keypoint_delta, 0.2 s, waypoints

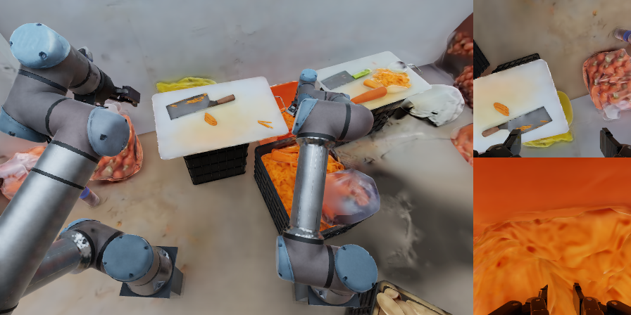R 337 1079 946, 0 100 0, 28 0 -96, 31. L -330 531 529, 1 89 47, -100 -2 5, 88. Camera 1310, 1 84 54, 100 -1 0

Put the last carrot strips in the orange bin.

R500478500500501500500500500 L500500500
